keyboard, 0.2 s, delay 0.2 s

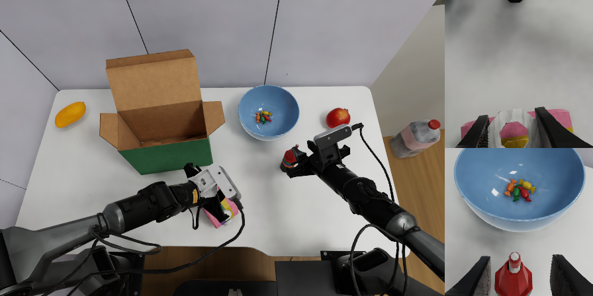R 191 674 294, -29 60 74, 93 -1 37, 41. L -28 695 196, 51 79 35, 57 0 -82, 32. Camera 862, -3 91 41, 100 4 0

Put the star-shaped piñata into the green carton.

L> a4 r19 s4 x32
